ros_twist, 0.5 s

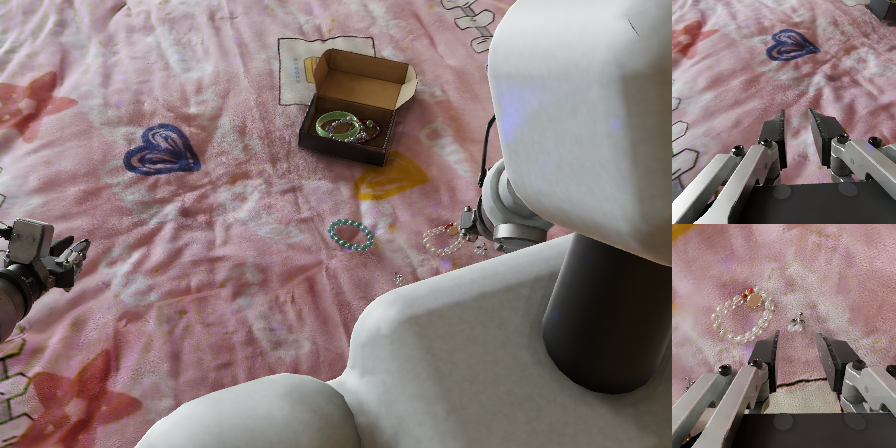R 356 -180 55, 30 -16 -94, -48 -88 0, 33. L 498 387 134, 68 -39 -62, -51 -86 -1, 19. Camera -133 220 1021, 51 -17 -84, -33 -94 -1

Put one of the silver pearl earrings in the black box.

right_twist: {linear: {x: 0.006, y: -0.004, z: -0.029}, angular: {x: -0.01, y: -0.02, z: 0.03}}
right_gripper: {position: 0.032}
left_twist: {linear: {x: 0.000, y: 0.000, z: 0.000}, angular: {x: 0.00, y: 0.00, z: 0.00}}
left_gripper: {position: 0.021}
